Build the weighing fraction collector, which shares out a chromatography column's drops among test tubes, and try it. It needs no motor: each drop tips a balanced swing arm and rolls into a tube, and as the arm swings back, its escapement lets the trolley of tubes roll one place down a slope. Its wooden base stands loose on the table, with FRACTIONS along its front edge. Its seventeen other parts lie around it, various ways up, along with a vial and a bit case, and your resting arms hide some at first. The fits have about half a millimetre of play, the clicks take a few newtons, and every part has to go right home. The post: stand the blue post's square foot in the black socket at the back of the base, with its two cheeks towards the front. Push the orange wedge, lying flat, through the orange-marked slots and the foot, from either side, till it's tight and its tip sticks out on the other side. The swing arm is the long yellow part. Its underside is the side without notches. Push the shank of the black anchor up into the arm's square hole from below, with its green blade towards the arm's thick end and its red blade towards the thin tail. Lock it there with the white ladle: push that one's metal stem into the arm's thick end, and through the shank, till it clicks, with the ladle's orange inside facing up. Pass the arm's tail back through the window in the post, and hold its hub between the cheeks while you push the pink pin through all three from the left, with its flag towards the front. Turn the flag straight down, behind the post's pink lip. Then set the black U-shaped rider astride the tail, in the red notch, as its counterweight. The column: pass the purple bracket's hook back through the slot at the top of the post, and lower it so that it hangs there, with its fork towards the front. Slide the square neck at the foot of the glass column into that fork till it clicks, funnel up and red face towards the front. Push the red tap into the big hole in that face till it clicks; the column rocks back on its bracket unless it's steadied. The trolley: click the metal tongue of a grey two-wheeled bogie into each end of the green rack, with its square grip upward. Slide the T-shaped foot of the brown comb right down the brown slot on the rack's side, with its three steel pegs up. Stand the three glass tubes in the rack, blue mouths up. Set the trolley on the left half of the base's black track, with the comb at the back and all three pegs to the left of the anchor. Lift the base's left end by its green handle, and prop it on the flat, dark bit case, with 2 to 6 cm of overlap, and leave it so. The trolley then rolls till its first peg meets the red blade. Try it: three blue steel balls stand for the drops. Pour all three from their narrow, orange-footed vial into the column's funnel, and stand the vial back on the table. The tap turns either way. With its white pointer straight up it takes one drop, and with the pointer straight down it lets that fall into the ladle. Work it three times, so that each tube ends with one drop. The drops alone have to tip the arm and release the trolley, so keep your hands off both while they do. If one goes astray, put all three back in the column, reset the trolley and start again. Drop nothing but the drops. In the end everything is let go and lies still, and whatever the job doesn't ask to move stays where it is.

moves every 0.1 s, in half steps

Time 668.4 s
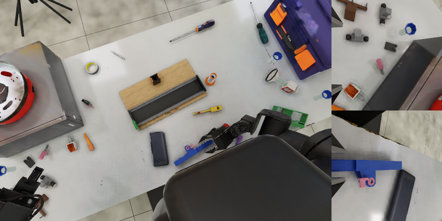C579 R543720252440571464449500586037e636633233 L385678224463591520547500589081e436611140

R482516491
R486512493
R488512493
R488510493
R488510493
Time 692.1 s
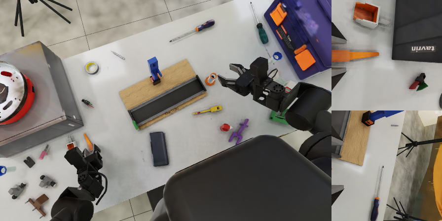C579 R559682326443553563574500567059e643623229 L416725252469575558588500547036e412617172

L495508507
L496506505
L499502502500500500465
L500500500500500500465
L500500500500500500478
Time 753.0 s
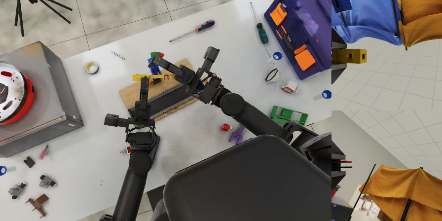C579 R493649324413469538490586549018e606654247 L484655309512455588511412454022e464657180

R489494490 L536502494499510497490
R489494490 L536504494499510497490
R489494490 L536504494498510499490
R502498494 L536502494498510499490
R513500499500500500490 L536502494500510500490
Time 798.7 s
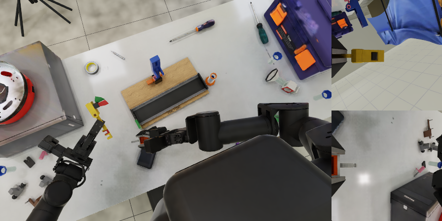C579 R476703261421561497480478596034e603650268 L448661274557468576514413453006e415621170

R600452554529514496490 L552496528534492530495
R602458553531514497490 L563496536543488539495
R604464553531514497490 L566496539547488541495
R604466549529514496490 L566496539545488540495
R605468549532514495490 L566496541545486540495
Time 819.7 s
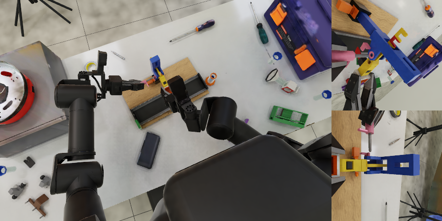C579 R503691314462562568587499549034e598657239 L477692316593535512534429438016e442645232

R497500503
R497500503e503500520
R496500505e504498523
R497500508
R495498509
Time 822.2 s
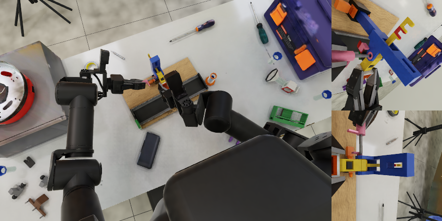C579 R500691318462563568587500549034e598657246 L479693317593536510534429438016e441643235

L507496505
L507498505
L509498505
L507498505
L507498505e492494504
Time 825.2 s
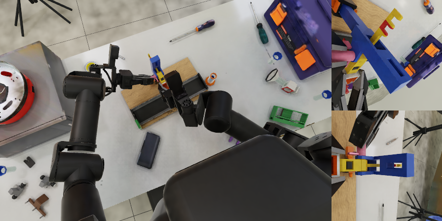C579 R500691318462562568587500549034e597657246 L487693322593536510534429438016e442641239

L507498505e492492505
L506500502
L504498501
L504498501
L504498501
L504498501
L504498501
L504498501
L504498501
L502498501514498509490
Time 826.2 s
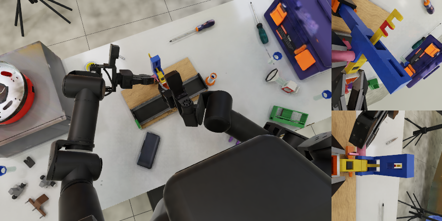C579 R500691318462562568587500549034e597657246 L487693322593536510534429438016e441640240

L500498500526498516490
R500500500498500499490 L500498500532500518490
R500498500 L500500500532500516490
R500498500498500499490 L502500501531500515490
Re503498516 L500500500531500515490
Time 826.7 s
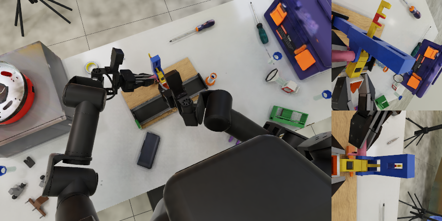C579 R501692318463563568587499549034e597657246 L487693322586546521544454423016e438645229

R500498500498500499490e504498518 L499498502532500516490
R500498500499500497490 L500500500532500516490
L500500500532500518490
R498498499498500499490 L499498502530500517490
L499498502531500515490
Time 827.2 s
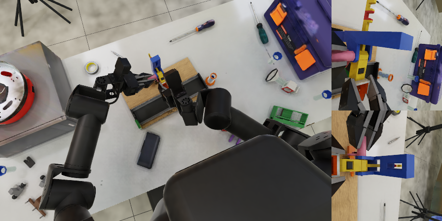C579 R500691318464565567587499548034e597657248 L487693323578551537549488413016e435647219

R500498500496500499490 L500500500532500516490
Re503498516 L500500500532500516490
Re505496517 L500500500531500515490
L500500500530500517490
R500500500498500499490 L499498502530500517490
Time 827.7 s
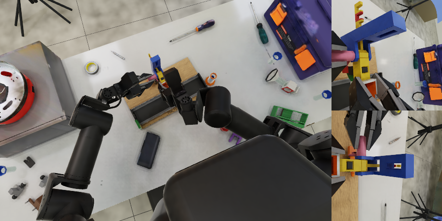C579 R500691318464566566588499548034e597656250 L487693323570550550548519414016e434648212

L499498502531500515490
R500498500498500499490 L500500500532500516490
L500500500532500518490
R500498500498500499490 L499498502530500517490
Re501498515 L499498502531500515490
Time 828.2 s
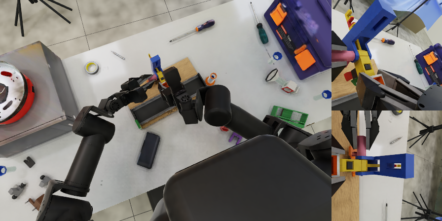C579 R500691318465568565588500548034e597657251 L487693323562544565541553426016e434648207

R500498500496500499490e503496516 L499498502531500515490
L499498502531500515490
L499498502531500515490
L500500500516500508490
hold
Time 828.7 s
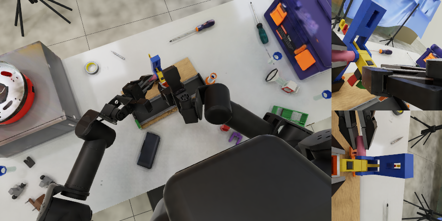C579 R500691318465569564587500548034e597656253 L486692324558535574534572439016e433648205

hold
hold
L500498500500500500517
L500498500500500500517
L500498500500500500515
hold
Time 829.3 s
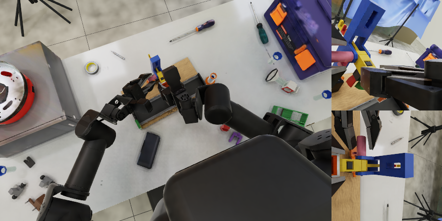C579 R500691318465569563587500549034e597656253 L487692324558535574534572439031e433648205

hold
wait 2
R500504500511500504490
R500508500522500510490
R501512496523500513490
R501512496523500513490
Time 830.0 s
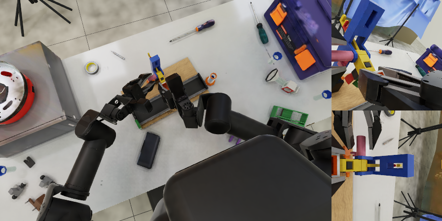C579 R500692318461558571587499549034e602655250 L487692324558535574534572439032e433648205

R501512498523500513490
R501512498523500513490
R500512500523500513490
R500512500523500513490
R500508500514502507490
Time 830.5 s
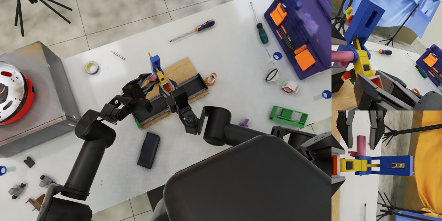C579 R500695319455536582587499549034e605655246 L487692324558535574534572439032e433648205

hold
hold
hold
hold
R501498498499500502517
R501498498499500502517
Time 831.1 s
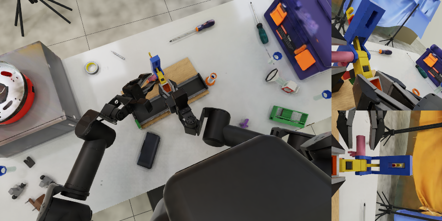C579 R500695318455534583588499548040e604655245 L487692324558535574534572439032e433648205

R500500500500500500515
hold
hold
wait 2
R506498489
R511494481
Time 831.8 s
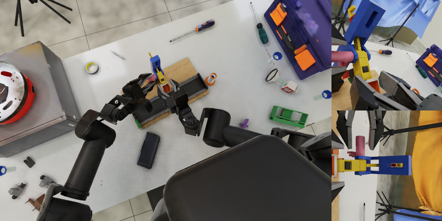C579 R500694318455534583588499548049e606654245 L487692324558535574534572439032e433648205

R519490466
R522486457
R551480459497494497510
R580474468493492495510
R605476498492490493507 L493496491
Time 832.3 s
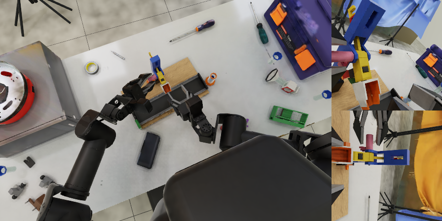C579 R511690310454536581587499550058e617649242 L487692324558535574534572439032e433648205

R610476519492488493500 L484490479
R615478536492488493500 L467482458
R610478538492486493500e592394534 L453478442499500502500
R610480543493486491500e579382540 L428478424497504509512
R609482545492488493500 L414478415494506515512
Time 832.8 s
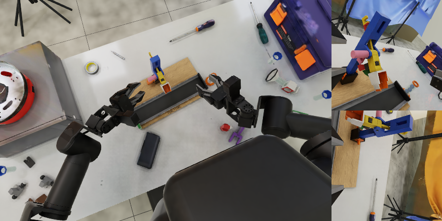C579 R541684318446547570579500561059e643621253 L473687309557539572530572437039e423639193

R599484543493488491500 L401484417492508521508
R592490538493488491500 L402488419491510524500
R569492527496490494500 L396490423490510526500
R549500518496492492500 L396492423488512527500
R524504505498496495500 L394496425486512531500
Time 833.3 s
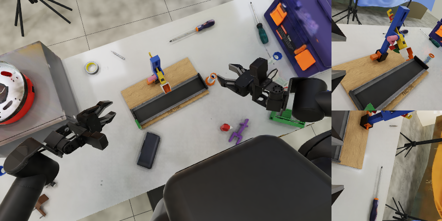C579 R558681326443552563574500567059e648595269 L449684291553556564510571430043e408617182

R508502501 L393498426486512531500
L392498428486514531500e474402495
L388500429486514533500
L387500431488512534500
L387502431487512536500
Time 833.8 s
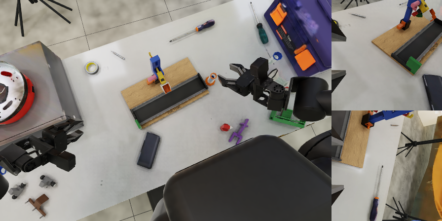C579 R559681326443553563574499567059e648593270 L418684271538578549478559422043e401589182

L388506429483514534500
L388506429483514534500
L385508430485512535500e501440520
L385508430485512535500e501448520
L387514431485514535500
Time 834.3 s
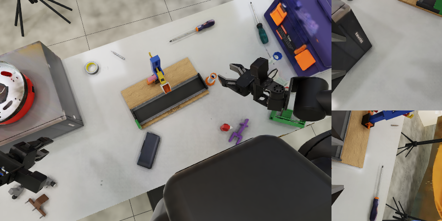C579 R559682326443553563574499567059e648593270 L391685255518592535455539420043e401574185

L386516433486512533500
L387524435486512533500
L386528439486512533500
L392542447487510529500
L394554452487510529500
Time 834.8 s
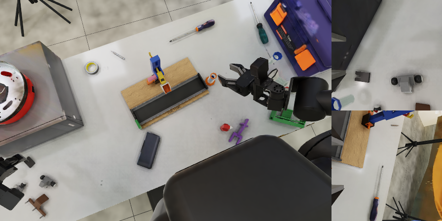C579 R559682326443553563574499567059e648593270 L358693237489597521435508424043e400578187

L426560469491506518500
L468536488498500506500e499546497
L471534487498500506500
L478530490498502506500
L491534490
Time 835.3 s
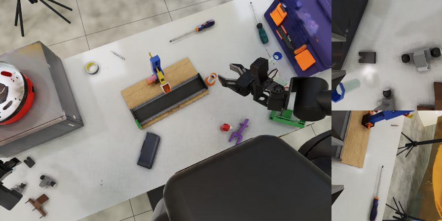C579 R559682326443553563574499567059e648593270 L349703235482596519433502426043e399587190

L491538497
L491524495
L498512489
L500502496
hold
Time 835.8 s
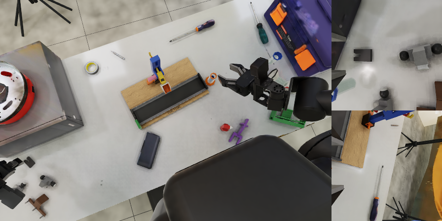C579 R559682326443553563574499567059e648593270 L348707234482597518433501426043e399588197

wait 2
L497514503
L493528506
L492544504
L493554502497502501500
L492556499
